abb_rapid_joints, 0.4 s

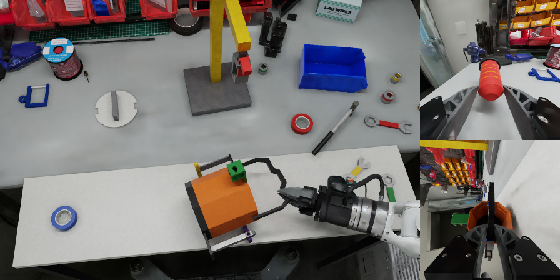R joints -155 -19 133 -123 151 44 5, 337 -134 96, 39 89 -22, -19 -15 -97, 9. L joints 55 -1 -26 -75 -95 -11 0, 553 656 49, 91 28 -30, 27 -96 -5, 42. Camera 94 51 899, 44 -4 -90, -8 -100 0
T_ROB_R: MoveAbsJ [-155.3,-18.8,132.7,-122.7,150.9,44.4,5.1], vmax, fine, tool0;
T_ROB_R: g_MoveTo 9.4;
T_ROB_L: MoveAbsJ [54.8,-0.5,-26.3,-74.7,-95.2,-10.6,-0.4], vmax, fine, tool0;
T_ROB_L: g_MoveTo 42.0;

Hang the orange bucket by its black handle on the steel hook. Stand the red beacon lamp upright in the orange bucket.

T_ROB_R: MoveAbsJ [-151.8,-15.3,138.8,-124.4,149.0,46.1,0.9], vmax, fine, tool0;
T_ROB_R: g_MoveTo 0.0;
T_ROB_L: MoveAbsJ [55.2,-1.6,-25.5,-76.7,-83.6,-19.9,1.9], vmax, fine, tool0;
T_ROB_L: g_MoveTo 0.0;
